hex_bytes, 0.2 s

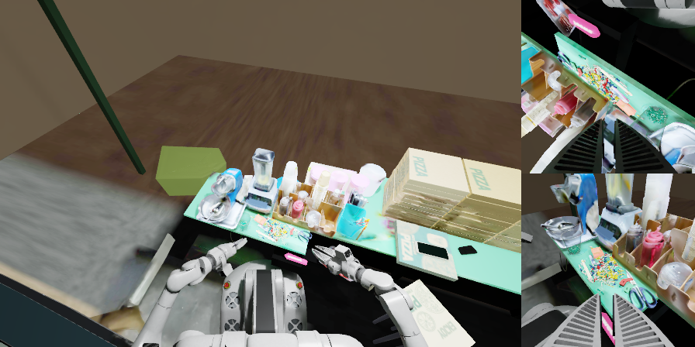R 281 1044 463, -52 55 66, 80 5 60, 15. L -83 1087 530, 54 52 67, -78 61 16, 14. Camera 1247, 1 73 68, 100 -1 0

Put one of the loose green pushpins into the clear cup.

7F37F88978247AB7BBDFD800800800800800800E03
